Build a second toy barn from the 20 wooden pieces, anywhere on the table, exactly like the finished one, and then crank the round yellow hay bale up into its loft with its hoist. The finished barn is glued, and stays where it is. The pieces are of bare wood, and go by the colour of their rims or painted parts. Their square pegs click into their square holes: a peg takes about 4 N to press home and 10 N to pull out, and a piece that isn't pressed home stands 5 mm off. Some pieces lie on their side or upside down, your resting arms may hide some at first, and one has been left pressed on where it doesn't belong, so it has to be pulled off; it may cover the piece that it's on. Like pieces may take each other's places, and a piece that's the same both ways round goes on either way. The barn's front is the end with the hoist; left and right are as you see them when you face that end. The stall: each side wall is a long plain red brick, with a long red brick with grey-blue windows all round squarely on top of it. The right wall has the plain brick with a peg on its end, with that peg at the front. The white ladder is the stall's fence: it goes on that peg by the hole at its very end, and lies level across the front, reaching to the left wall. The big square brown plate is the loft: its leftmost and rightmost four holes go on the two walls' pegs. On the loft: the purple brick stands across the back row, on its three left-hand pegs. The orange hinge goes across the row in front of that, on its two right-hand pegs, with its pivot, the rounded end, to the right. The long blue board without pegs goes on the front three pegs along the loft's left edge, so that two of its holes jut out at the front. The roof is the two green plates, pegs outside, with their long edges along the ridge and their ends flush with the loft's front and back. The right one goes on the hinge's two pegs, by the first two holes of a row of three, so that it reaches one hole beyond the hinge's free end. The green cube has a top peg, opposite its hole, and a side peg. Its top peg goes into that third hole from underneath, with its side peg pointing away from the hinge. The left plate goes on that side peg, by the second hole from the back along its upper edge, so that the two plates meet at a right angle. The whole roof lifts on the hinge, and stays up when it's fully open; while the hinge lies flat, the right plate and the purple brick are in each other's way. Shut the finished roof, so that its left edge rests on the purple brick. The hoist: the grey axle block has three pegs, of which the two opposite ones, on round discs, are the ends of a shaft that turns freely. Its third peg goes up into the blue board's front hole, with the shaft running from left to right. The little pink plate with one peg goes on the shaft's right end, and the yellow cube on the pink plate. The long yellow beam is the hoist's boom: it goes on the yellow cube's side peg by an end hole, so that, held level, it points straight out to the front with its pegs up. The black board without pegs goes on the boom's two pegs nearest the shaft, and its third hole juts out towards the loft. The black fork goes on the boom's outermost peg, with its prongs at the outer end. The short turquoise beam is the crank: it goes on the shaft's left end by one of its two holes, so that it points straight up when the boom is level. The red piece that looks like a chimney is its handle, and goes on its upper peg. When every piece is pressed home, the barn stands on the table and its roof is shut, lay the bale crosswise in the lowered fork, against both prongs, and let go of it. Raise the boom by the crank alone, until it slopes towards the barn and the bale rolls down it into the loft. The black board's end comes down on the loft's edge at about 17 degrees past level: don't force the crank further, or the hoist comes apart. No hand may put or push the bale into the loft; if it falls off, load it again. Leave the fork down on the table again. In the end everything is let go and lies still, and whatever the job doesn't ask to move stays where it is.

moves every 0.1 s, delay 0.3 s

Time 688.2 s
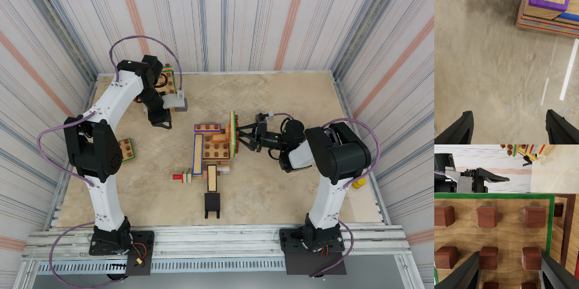C559 R517676366403502524503600504045 L457676378525597503519498402058

R500506500497502499490 L473488488502494494500
R500506500497502499490 L474488487503494494500
R500506500497502499490 L475490483503494493500
R500506500497502499490 L468492477503493493500
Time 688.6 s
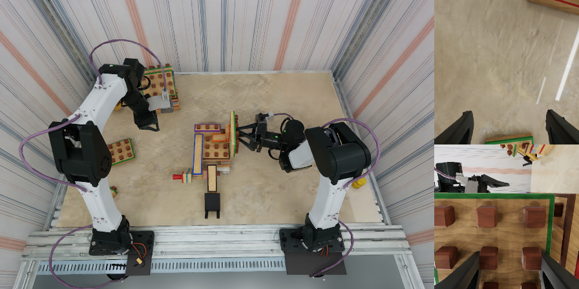C559 R517676366403502524503600504045 L444676375526597505528497404058

R500506500497502499490 L475489483503494494500
R500506500497502499490 L477490483504494494500
R500506500497502499490 L478493479504494493500
R500506500497502499490 L472496472503492492500
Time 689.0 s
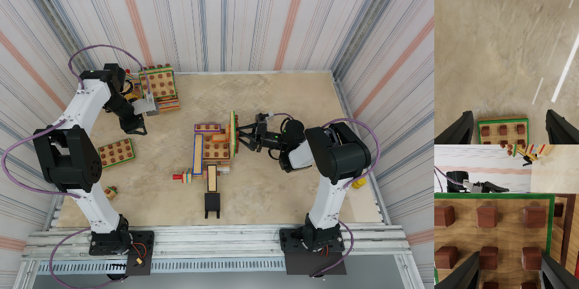C559 R517676366403502524503600504045 L433676371527596507536497407058

R500506500497502499490 L479493479504493494500
R500506500497502499490 L482493479505493494500
R500506500497502499490 L483496476505493494500
R500506500497502499490 L477499468505491493500
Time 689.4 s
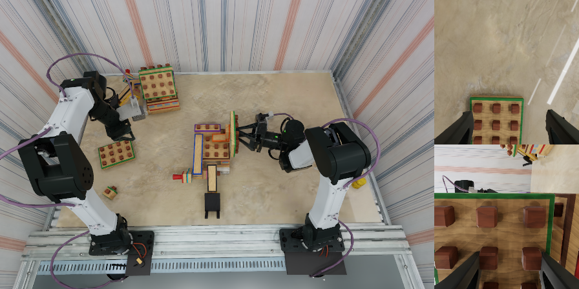C559 R517676366403502524503600504045 L423677365528595510544496410059

R500506501497502499490 L482496477505493494500
R500506500497502499490 L486497476506493494500
R500506500497502499490 L488499474506493494500
R500506500497502499490 L484503465505490493500
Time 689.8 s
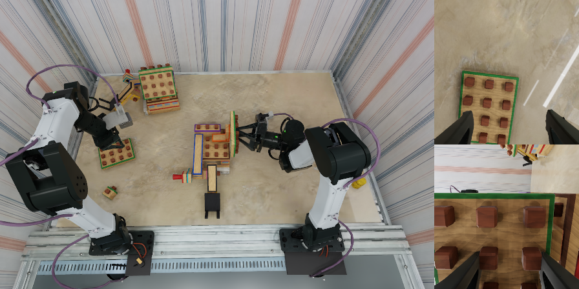C559 R517676366403502524503600504045 L416678359529595513550497414059

R500506501497502499490 L483503462506488494500
R500506500497502499490 L486505462507489494500
R500506500497502499490 L490507462508489494500
R500506500497502499490 L496503475507493495500
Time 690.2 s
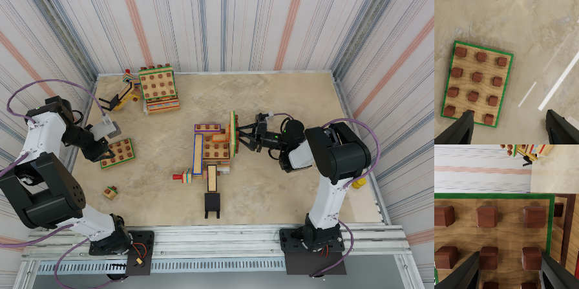C559 R517676366403502524503600504045 L408680348530594519561497421059

R500506500497502499490 L500505476508492495500
R500506500497502499490 L501508473508491495500
R500506500497502499490 L500513463508488495500
R500506500497502499490 L502507474507491496500
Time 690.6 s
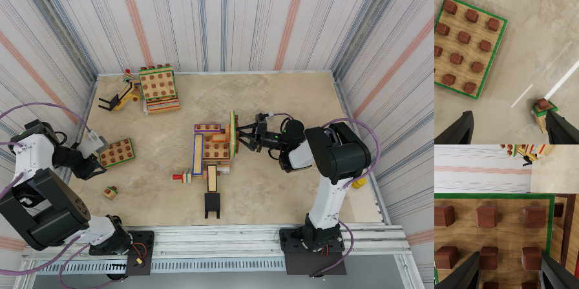C559 R517676366403502524503600504045 L403683339529592525569498427059

R500506500497502499490 L506507480508492496500
R500506501497502499490 L508508483508493496500
R500506500497502499490 L509510480507491496500
R500506500497502499490 L509508483507493496500
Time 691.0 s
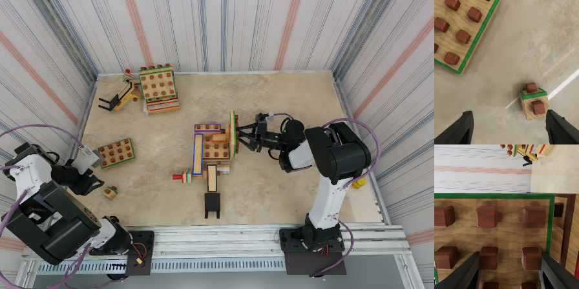C559 R517676366403502524503600504045 L401688328527591531577499436059

R500506500497502499490 L508505489507495497500
R500506500497502499490 L509504491506495497500
R500506500497502499490 L510504493505496497500
R500506500497502499490 L511503494505496496500
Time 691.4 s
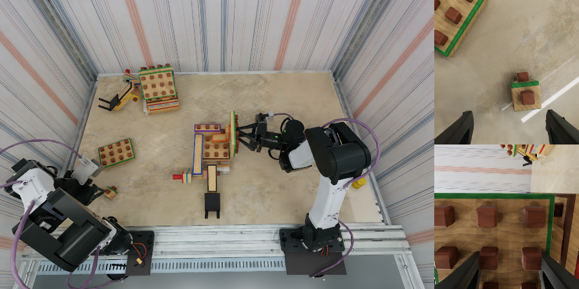C559 R517676366403502524503600504045 L401692321525590536582499443059

R500506500497502499490 L511503494505496496500
R500506500497502499490 L511503494505495496500
R500506500497502499490 L511503494505495496500
R500506500497502499490 L510502496505496497500
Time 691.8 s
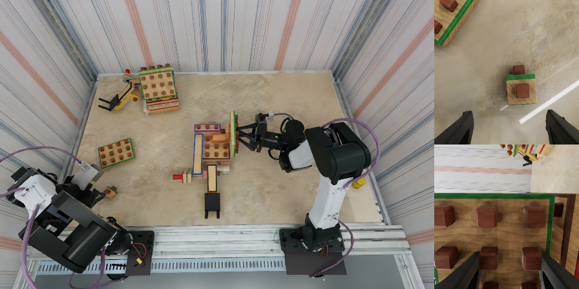C559 R517676366403502524503600504045 L402693319524590537584499446059

R500506500497502499490 L509501499505498497500
R500506500497502499490 L509500501505499497500
R500506500497502499490 L509499501504499497500
R500506500497502499490 L509499501504498496500
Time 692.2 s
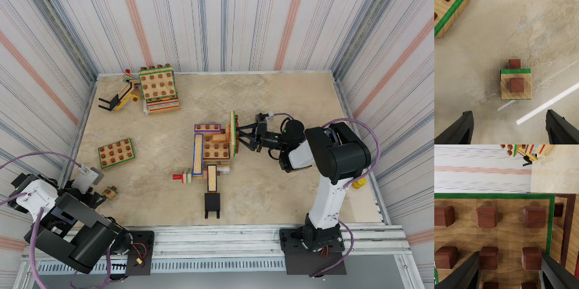C559 R517676366403502524503600504045 L402694317523589538586500449059

R500506501497502499490 L510499501504498496500
R500506500497502499490 L508499501504499497500
R500506500497502499490 L506498501502499498500
R500506500497502499490 L504499500
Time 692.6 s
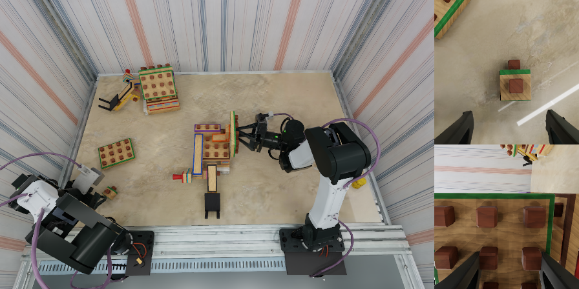C559 R517676366403502524503600504045 L402694317523589540586500449059

R500506500497502499490 L503500499
R500506500497502499490 L503501499
R500506500497502499490 L502500499
R500506500497502499490 L501500499
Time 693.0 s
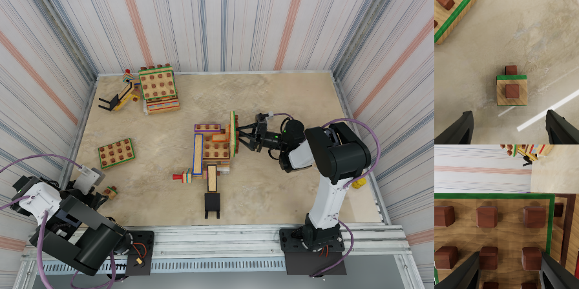C559 R517676366403502524503600504045 L404694318524587543587501450059

R500506500497502499490
R500506500497502499490
R500506500497502499490
R500506500497502499490
R500506500497502499490
R500506500497502499490 L500508503501500500500
R500506500497502499490 L498515507502500501500
R500506500497502499490 L497515507
R500506501497502499490 L496516510503500502500
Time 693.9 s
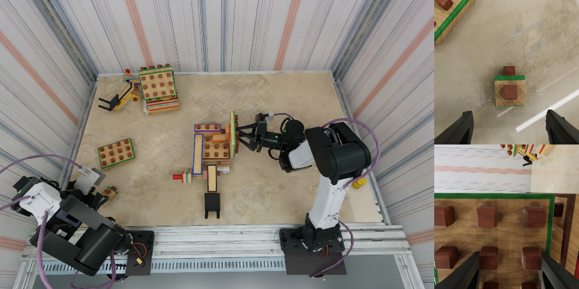C559 R517676366403502524503600504045 L404694318525587543587500450059

R500506500497502499490 L495514512503500503500
R500506500497502499490 L497515512503500503500
R500506500497502499490 L497513511503500502500
R500506500497502499490 L496511511503500503500
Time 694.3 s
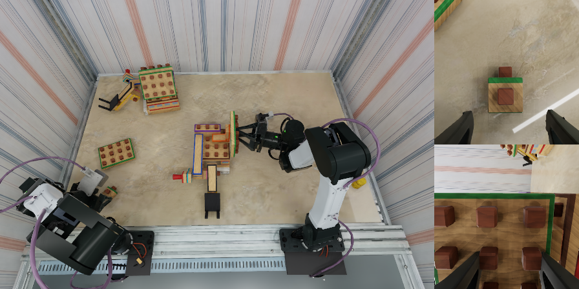C559 R517676366403502524503600504045 L406699318526587542587498451059

R500506500497502499490 L496510510503500502500
R500506500497502499490 L496507509503500503500
R500506500497502499490 L497507508502500502500
R500506500497502499490 L499507507
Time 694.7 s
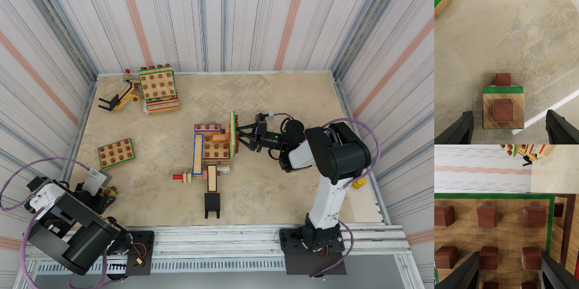C559 R517676366403502524503600504045 L407702319526587542587497451059

R500506500497502499490 L500507506502502501500
R500506500497502499490 L499506505
R500506500497502499490 L497504506502501502500
R500506500497502499490 L496502506503501502500
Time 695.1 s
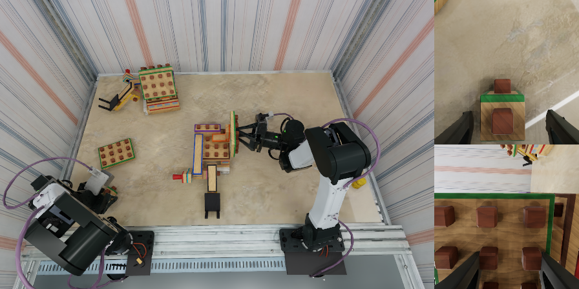C559 R517676366403502524503600504045 L408704320527587541587497451059

R500506500497502499490 L496502506503501502500
R500506500497502499490 L496502505503501502500
R500506500497502499490 L496502505502501502500
R500506500497502499490 L497502504
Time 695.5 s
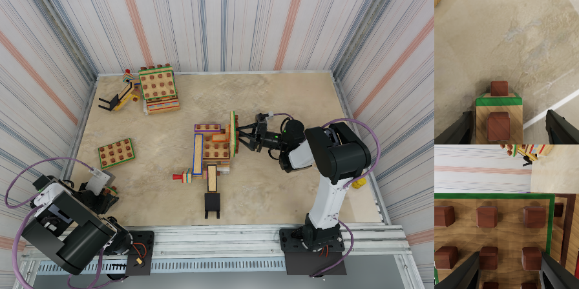C559 R517676366403502524503600504045 L408705320527587541587496450059

R500506500497502499490 L498501503
R500506500497502499490 L499500502
R500506500497502499490
R500506500497502499490
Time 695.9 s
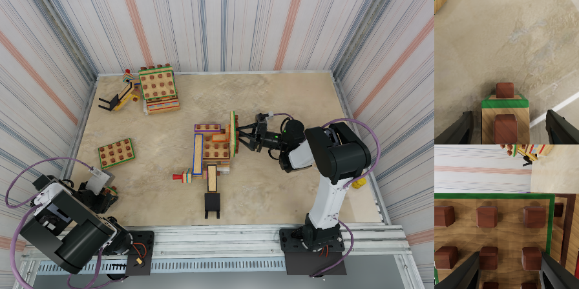C559 R517676366403502524503600504045 L407705321526587542587498450059

R500506500497502499490
R500506500497502499490 L500500500500500500460
R500506500497502499490 L500500500500500500460
R500506500497502499490 L500500500500500500460
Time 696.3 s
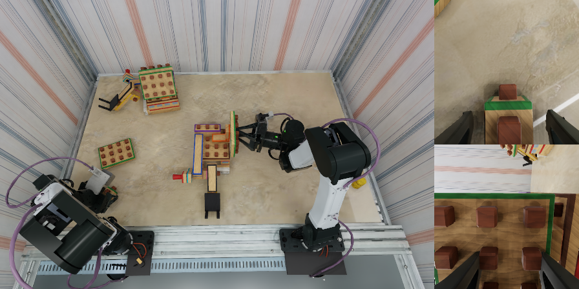C559 R517676366403502524503600504045 L407705321526587543586499450059

R500506500497502499490 L500500499500500500470
R500506500497502499490 L500500499500500500470
R500506500497502499490 L500500499500500500470
R500506500497502499490
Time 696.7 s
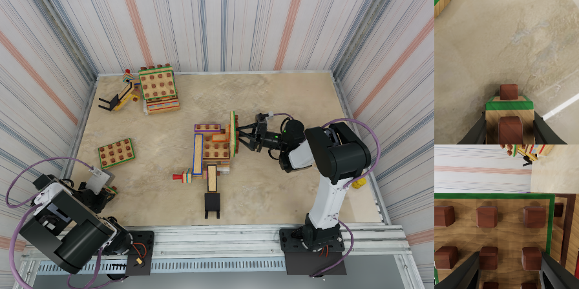C559 R517676366403502524503600504045 L407705321526587543586499450031

R500506500497502499490
R500506500497502499490
R500506500497502499490
R500506500497502499490
R500506500497502499490
R500506500497502499490
R500506500497502499490
R500506500497502499490 L505488497498500498490
R500506500497502499490 L509476494497500495490
R500506500497502499490 L507467497498500497490
R500506500497502499490 L501461502
R500506500497502499490 L500466505500500500490
R500506500497502499490 L501473506500501500490
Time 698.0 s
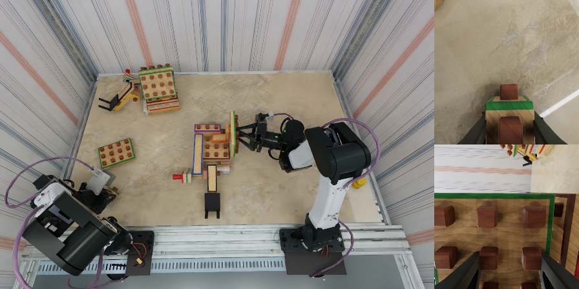C559 R517676366403502524503600504045 L408702320528587541586496450031

R500506500497502499490 L503478508499502499490
R500506500497502499490 L502478511499503499490
R500506500497502499490 L501476517499504500490
R500506500497502499490 L502476521499505500490
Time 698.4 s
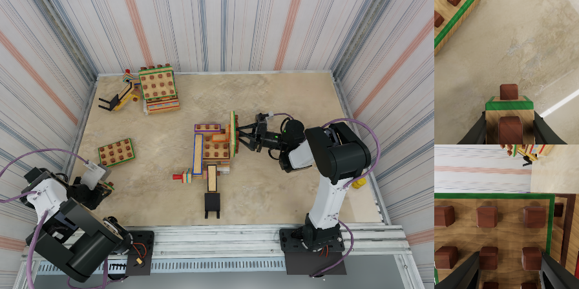C559 R517676366403502524503600504045 L408694322528587541585498447031

R500506500497502499490 L506474529498508499490
R500506500497502499490 L509472535497510500490
R500506500497502499490 L513472538497511500490
R500506500497502499490 L515474536498510501490
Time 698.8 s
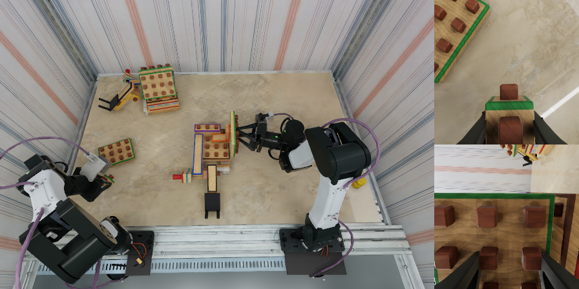C559 R517676366403502524503600504045 L410688328531587539580498440031

R500506500497502499490 L516476533497509501490
R500506500497502499490 L518479532497509501490
R500506500497502499490 L520480532497509502490
R500506500497502499490 L522481531497509502490
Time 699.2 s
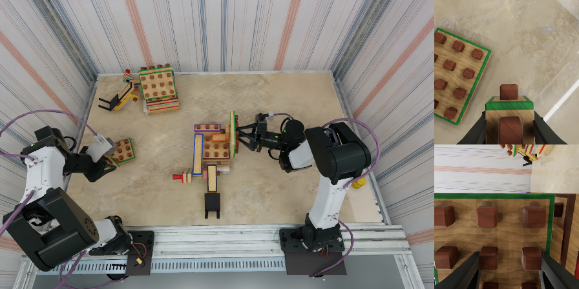C559 R517676366403502524503600504045 L415682340537586534570498428031

R500506500497502499490 L513486520498504502490
R500506500497502499490 L514487519498504503490
R500506500497502499490 L519488520498505503490
R500506500497502499490 L526485527499508503490
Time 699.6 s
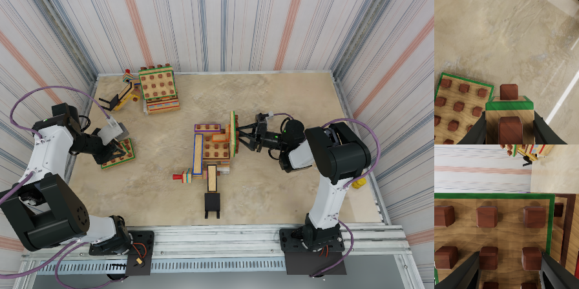C559 R517676366403502524503600504045 L423676350542586528558498419031

R500506500497502499490 L530485528499508504490
R500506500497502499490 L530487525499507504490
R500506500497502499490 L530488523499507504490
R500506500497502499490 L531489521499507504490
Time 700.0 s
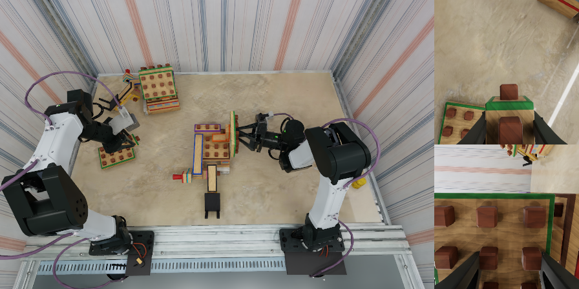C559 R517676366403502524503600504045 L433672358546586523548498412031

R500506500497502499490 L532490519499506504490
R500506500497502499490 L534490518499506504490
R500506500497502499490 L536491516499506504490
R500506500497502499490 L536492515500506504490
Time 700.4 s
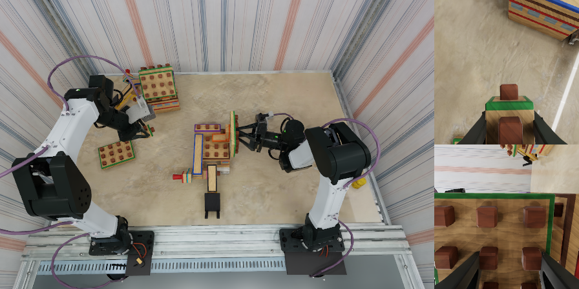C559 R517676366403502524503600504045 L446669364548586517536498407031

R500506500497502499490 L536493513500506504490
R500506500497502499490 L536493510500505504490
R500506500497502499490 L537494510500505504490
R500506500497502499490 L538494508500505504490
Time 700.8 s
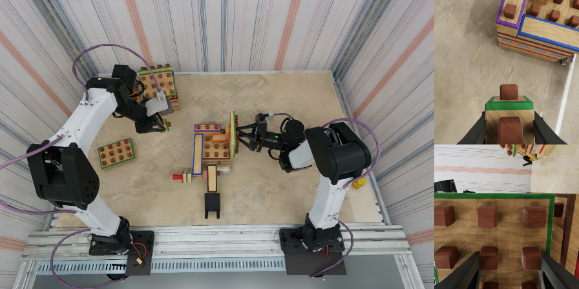C559 R517676366403502524503600504045 L460667367550586511525498403031

R500506500497502499490 L539495506501505504490
R500506500497502499490 L539496504501505504490
R500506500497502499490 L539496503501505504490
R500506500497502499490 L539497502501505504490
